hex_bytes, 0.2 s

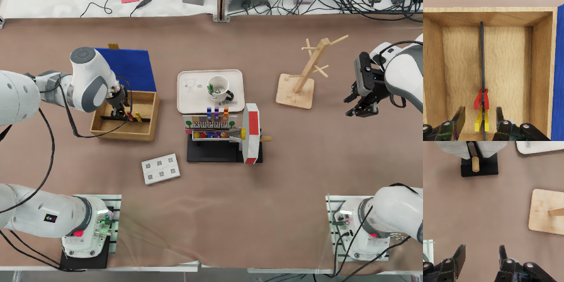R 437 741 370, -22 97 -5, 8 7 99, 45. L -363 932 456, 0 100 -1, 7 1 100, 41. Camera 1046, -1 95 32, 100 1 0

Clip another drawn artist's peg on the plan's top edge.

80080080080080080079580180480480080080083A
